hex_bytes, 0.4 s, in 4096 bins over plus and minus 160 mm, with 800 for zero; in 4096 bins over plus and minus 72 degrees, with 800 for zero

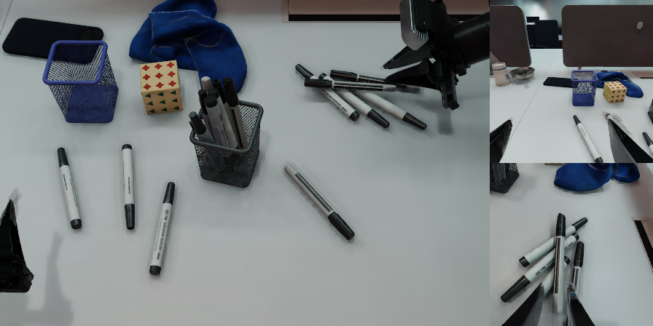R 197 629 549, -78 61 11, 7 -8 99, 24. L -304 528 275, 4 1 100, 100 -1 -4, 88. Camera 687, -2 85 53, 100 2 0

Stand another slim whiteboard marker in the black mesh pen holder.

7747CE9DD80D7AA7FCBB7800800800800800800000
